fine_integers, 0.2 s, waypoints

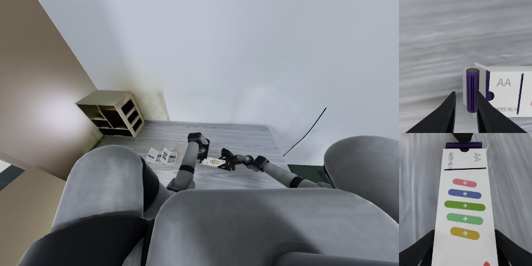R 433 -71 16, 16 77 -62, 98 -21 0, 54. L 459 60 33, 13 -3 -99, -21 -98 0, 20. Base. Camera 65 58 680, 70 0 -72, -1 -100 -1
43251,-7124,1612,-18780,-15218,-9094,5432,45898,5973,3322,31007,-3247,2114,2016,0,0,0

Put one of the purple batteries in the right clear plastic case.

43301,-7092,1843,-18759,-15261,-9121,4992,45728,5788,2864,31054,-3239,2017,2012,0,0,1
